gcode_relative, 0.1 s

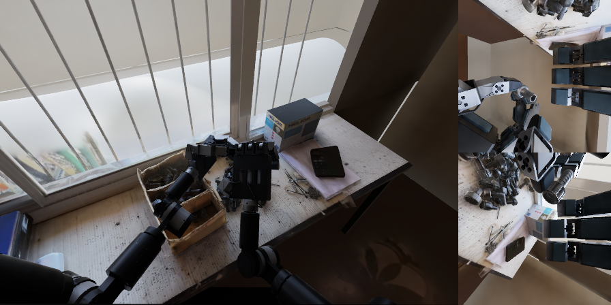R 524 -80 239, 54 -40 -74, -45 60 -66, 12, tips -111 -70 127, -103 -103 121, -64 -102 118, -43 -121 112. L 571 -27 254, -44 -88 17, 65 -44 -62, 32, tips -113 68 129, -101 104 130, -79 124 128, -55 142 121. Base. Camera 40 1 779, 71 0 -70, 0 -100 0

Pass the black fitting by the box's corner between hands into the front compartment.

T1 G91 G1 X0.0 Y0.0 Z0.0 A0.0 B0.0 C0.0 S10.4
T2 G91 G1 X-3.4 Y-4.2 Z-2.5 A-0.3 B0.7 C-0.6 S31.8
